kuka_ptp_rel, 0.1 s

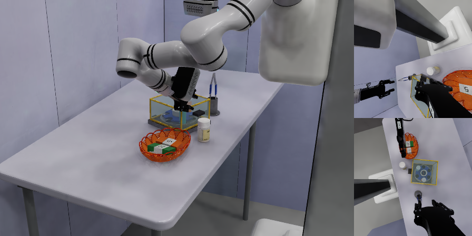R joints 68 77 -130 -100 -96 -91 180, 287 -132 198, 1 0 -100, 97 -25 1, 43. L joints -30 -91 108 56 74 87 15, 258 94 132, -20 -80 -57, 13 55 -82, 30. Camera -151 1232 592, 34 -85 -39, -93 -37 1

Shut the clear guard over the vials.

END
